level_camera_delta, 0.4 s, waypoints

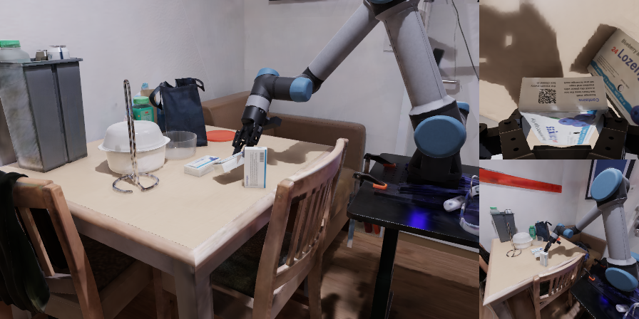R 3 374 1089, -32 77 -55, 49 -36 -79, 57. Camera 446, 0 34 94, 100 0 0

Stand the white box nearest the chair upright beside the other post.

R507486498492526474499
